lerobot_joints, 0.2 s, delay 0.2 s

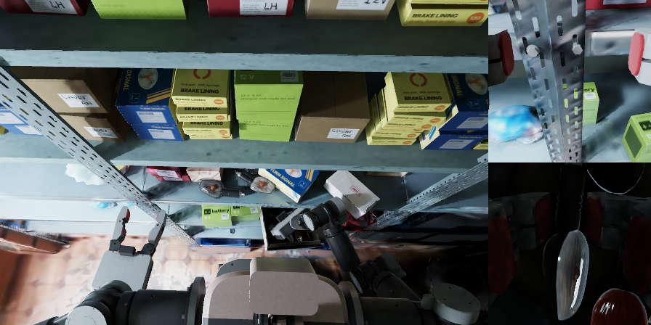R joints 132 -103 -114 -66 10 95 -10, 336 -63 24, 18 16 -97, 63 -78 -1, 35. L joints 158 23 -33 -127 115 89 -124, 289 408 365, 95 -6 -30, -8 -100 -5, 106. Camera 44 54 1397, 39 3 -92, 3 -100 -1
{"right_j1.pos": 131.6, "right_j2.pos": -103.2, "right_j3.pos": -114.4, "right_j4.pos": -66.3, "right_j5.pos": 10.4, "right_j6.pos": 95.4, "right_j7.pos": -10.3, "right_grip.pos": 33, "left_j1.pos": 158.0, "left_j2.pos": 22.5, "left_j3.pos": -33.3, "left_j4.pos": -126.8, "left_j5.pos": 115.1, "left_j6.pos": 88.5, "left_j7.pos": -123.6, "left_grip.pos": 100}

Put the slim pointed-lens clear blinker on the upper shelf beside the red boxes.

{"right_j1.pos": 131.9, "right_j2.pos": -103.8, "right_j3.pos": -114.8, "right_j4.pos": -65.3, "right_j5.pos": 9.8, "right_j6.pos": 94.7, "right_j7.pos": -9.9, "right_grip.pos": 35, "left_j1.pos": 158.0, "left_j2.pos": 22.5, "left_j3.pos": -33.3, "left_j4.pos": -126.8, "left_j5.pos": 115.1, "left_j6.pos": 88.5, "left_j7.pos": -123.6, "left_grip.pos": 100}
